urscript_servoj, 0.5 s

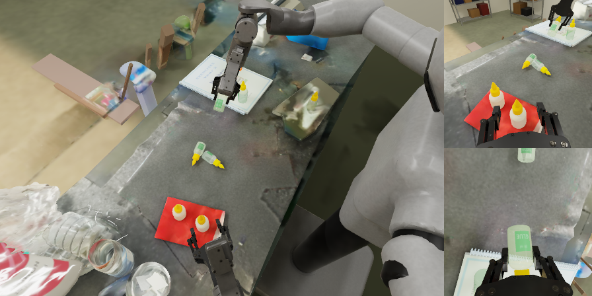R joints 85 30 -85 -68 5 14 73, 547 -85 98, 15 27 -95, 89 37 25, 36. L joints -53 117 97 -126 -71 -26 -21, 328 304 131, 77 -56 -31, -59 -81 0, 56. Camera 201 427 761, 30 -44 -84, -83 -56 0
servoj([1.4756, 0.5161, -1.4829, -1.1949, 0.0888, 0.2478, 1.2675]) # right
rq_move(130) # right
servoj([-0.9164, 2.0447, 1.6971, -2.1935, -1.2342, -0.4579, -0.3659]) # left
rq_move(58) # left

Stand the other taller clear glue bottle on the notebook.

servoj([1.6673, 0.5621, -1.7932, -1.3459, -0.2833, 0.1477, 1.2626]) # right
rq_move(184) # right
rq_move(56) # left
